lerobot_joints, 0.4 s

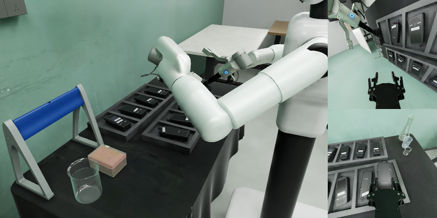R joints 23 54 -49 -126 93 18 -72, 434 -197 109, 72 -4 -69, -11 -99 -6, 54. L joints -59 39 55 -90 47 -45 -28, 516 26 254, 34 -79 -51, 19 59 -78, 52. Camera 46 928 650, 41 -76 -50, -88 -47 0
{"right_j1.pos": 22.8, "right_j2.pos": 53.5, "right_j3.pos": -49.4, "right_j4.pos": -125.5, "right_j5.pos": 93.1, "right_j6.pos": 17.9, "right_j7.pos": -71.8, "right_grip.pos": 76, "left_j1.pos": -59.0, "left_j2.pos": 39.4, "left_j3.pos": 54.8, "left_j4.pos": -90.1, "left_j5.pos": 46.7, "left_j6.pos": -45.2, "left_j7.pos": -27.9, "left_grip.pos": 74}

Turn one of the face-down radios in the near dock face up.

{"right_j1.pos": 26.5, "right_j2.pos": 50.7, "right_j3.pos": -47.5, "right_j4.pos": -123.7, "right_j5.pos": 94.1, "right_j6.pos": 19.1, "right_j7.pos": -64.3, "right_grip.pos": 58, "left_j1.pos": -58.8, "left_j2.pos": 37.1, "left_j3.pos": 55.5, "left_j4.pos": -88.1, "left_j5.pos": 48.7, "left_j6.pos": -44.4, "left_j7.pos": -27.3, "left_grip.pos": 74}
